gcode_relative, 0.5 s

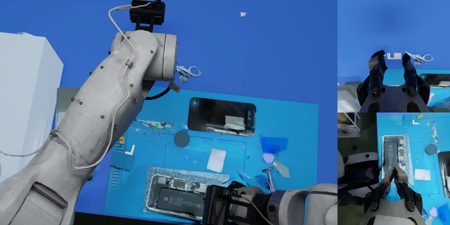R 262 -76 31, 16 74 -66, 98 -21 0, 0. L 558 30 14, 30 -2 -95, -10 -100 0, 44. Camera 227 4 885, 25 -1 -97, -2 -100 0

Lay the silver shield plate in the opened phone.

T2 G91 G1 X0.1 Y0.2 Z-2.7 A0.0 B0.3 C0.0 S37.1
